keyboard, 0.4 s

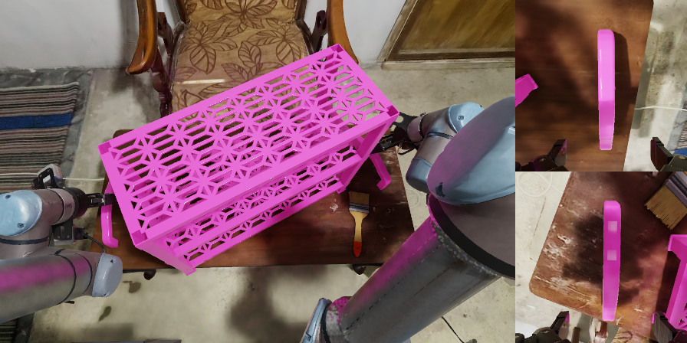R 367 796 463, -20 91 38, -88 0 -47, 88. L -436 797 283, -3 91 42, -100 0 -7, 87. Camera 943, 0 91 42, 100 0 0

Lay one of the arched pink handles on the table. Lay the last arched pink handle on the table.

R> f1
